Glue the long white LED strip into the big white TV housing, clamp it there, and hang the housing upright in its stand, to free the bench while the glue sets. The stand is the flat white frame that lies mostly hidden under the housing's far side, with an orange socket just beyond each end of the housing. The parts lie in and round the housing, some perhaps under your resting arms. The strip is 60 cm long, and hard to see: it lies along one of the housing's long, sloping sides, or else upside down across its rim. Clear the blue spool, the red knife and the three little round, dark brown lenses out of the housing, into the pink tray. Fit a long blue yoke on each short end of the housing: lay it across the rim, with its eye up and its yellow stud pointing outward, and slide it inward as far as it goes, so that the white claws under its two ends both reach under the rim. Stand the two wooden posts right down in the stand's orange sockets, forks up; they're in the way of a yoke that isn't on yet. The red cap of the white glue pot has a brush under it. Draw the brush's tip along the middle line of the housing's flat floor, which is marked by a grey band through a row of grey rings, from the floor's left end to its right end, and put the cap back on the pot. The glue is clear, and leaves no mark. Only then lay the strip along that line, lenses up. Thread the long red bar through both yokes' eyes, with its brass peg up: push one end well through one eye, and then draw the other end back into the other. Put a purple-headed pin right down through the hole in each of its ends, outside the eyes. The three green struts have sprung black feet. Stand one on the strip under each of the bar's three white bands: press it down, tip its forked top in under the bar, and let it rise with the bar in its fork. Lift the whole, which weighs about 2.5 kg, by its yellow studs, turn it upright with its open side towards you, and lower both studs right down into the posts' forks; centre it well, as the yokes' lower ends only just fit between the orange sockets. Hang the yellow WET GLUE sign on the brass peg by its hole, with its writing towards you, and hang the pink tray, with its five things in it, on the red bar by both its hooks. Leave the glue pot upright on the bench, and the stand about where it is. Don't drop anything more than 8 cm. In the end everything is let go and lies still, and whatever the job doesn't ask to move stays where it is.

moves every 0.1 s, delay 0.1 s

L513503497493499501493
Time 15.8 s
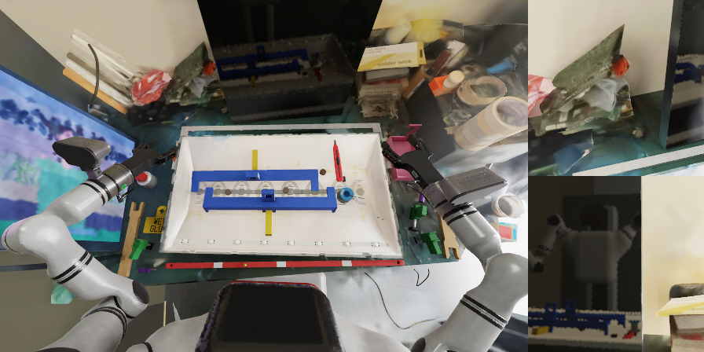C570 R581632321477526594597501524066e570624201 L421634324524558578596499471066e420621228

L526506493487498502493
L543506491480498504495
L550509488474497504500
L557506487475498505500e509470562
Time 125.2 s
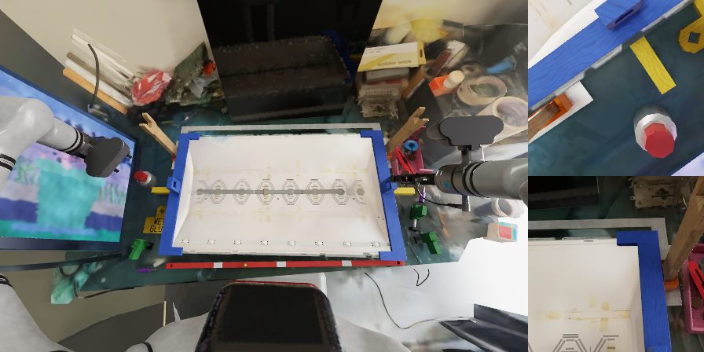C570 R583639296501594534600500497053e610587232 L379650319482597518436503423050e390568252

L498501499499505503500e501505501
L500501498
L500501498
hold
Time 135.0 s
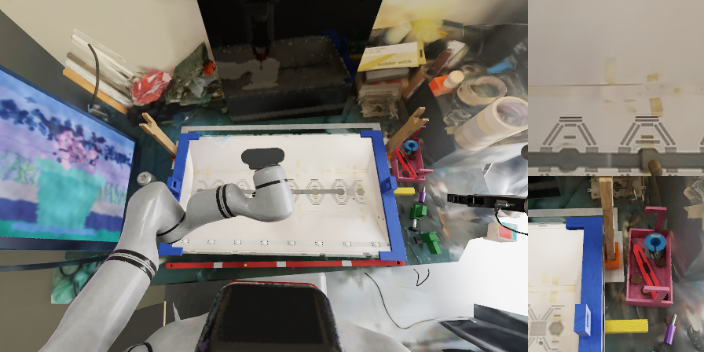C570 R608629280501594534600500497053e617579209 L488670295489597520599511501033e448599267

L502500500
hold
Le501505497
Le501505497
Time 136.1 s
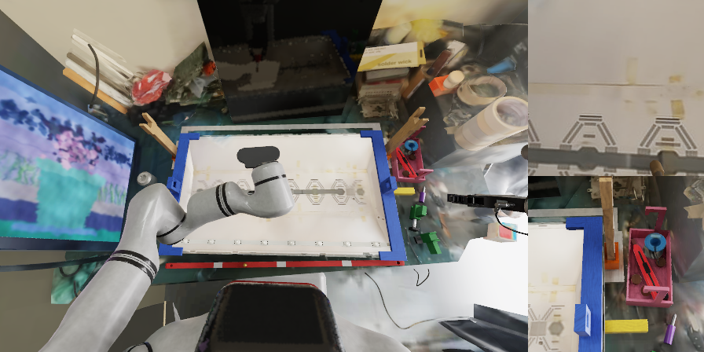C570 R608629280501594534600500497053e617579209 L489670295488597519599511502032e448599266

L514500500501504496500e497493505
L520501499500504497500e505490506
L522500501
L527500500
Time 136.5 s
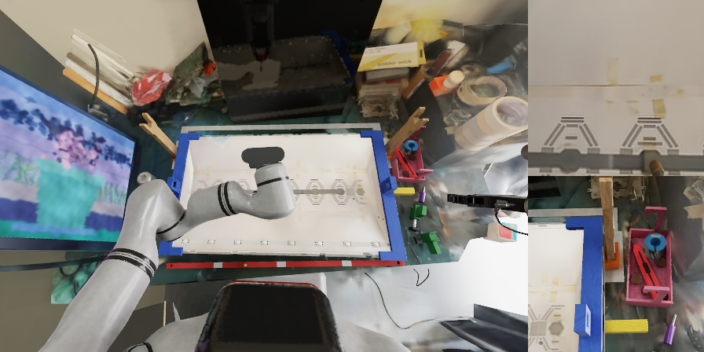C570 R608629280501594534600500497053e617579209 L494671295492598520600509498032e449597267

L529500498
L537500498501501496500e521487502
L532500497501501496500e519485503
L536500498500502494500
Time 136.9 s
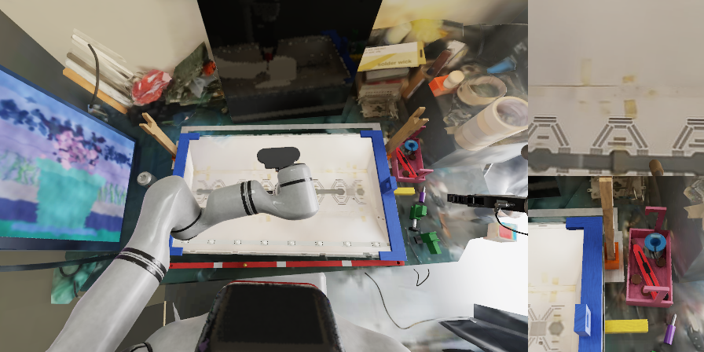C570 R608629280501594534600500497053e617579209 L503671294491597521600509499032e458594267

L533500498500501495500
L531500499500501495500
L539500498500502491500
L532500497500501492500e508490502
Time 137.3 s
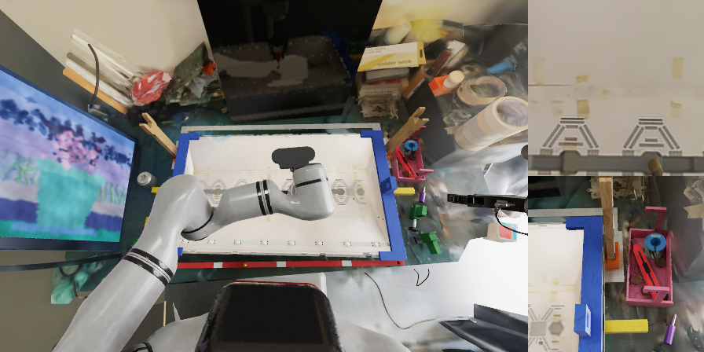C570 R608629280501594534600500497053e617579209 L517671294500598520600500498033e464590267

L528500498500500493500e506489503
L535499499500501490500
L536499499500501489500
L527501499500500492500
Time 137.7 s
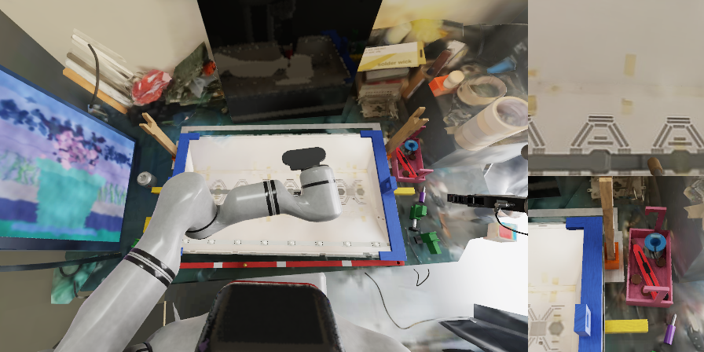C570 R608629280501594534600500497053e617579209 L526671293509597520600491498033e466588267

L528500499500500492500
L529500498500500492500e504493501
L528500499500501492500e504492502
L531499500500501490506
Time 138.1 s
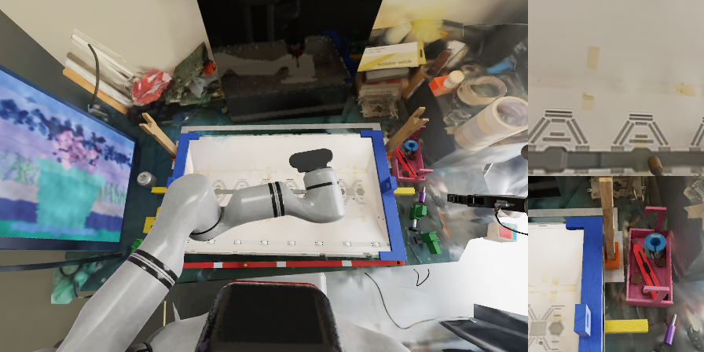C570 R608629280501594534600500497053e617579209 L538672293521596520598479498033e468588266

L530499499500500491500
L527501498500500491500
L528501499500500491500
L528501499500500491500e504497499
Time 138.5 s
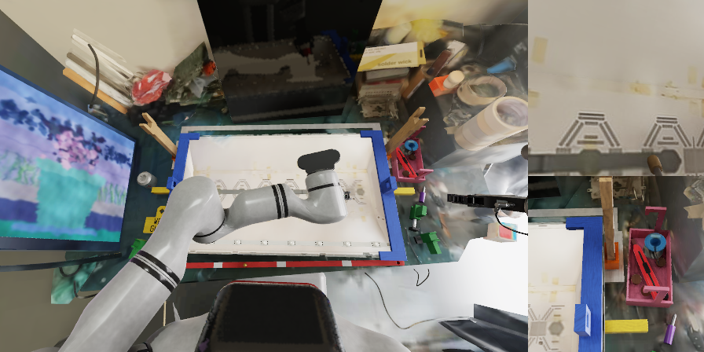C570 R608629280501594534600500497053e617579209 L549672293533592520594467498033e470589265

L528501498500500491500e504495500
L529499499500501489500
L527501500500500490500
L527503498499500490500
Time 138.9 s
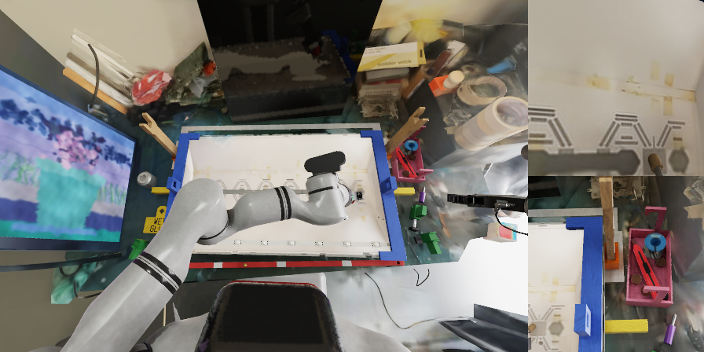C570 R608629280501594534600500497053e617579209 L560672293545587520589454498033e472589264

L528502497499500490500
L525502496499500490500e506496498
L523500497500500491500
L513498500500500495500
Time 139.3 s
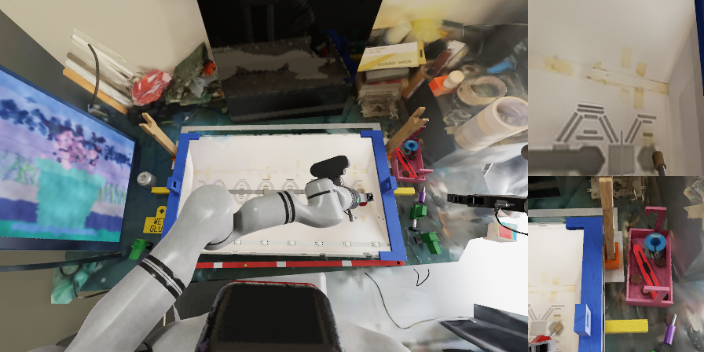C570 R608629280501594534600500497053e617579209 L569673292555581519583444498032e473590262

L505498500
hold
hold
hold
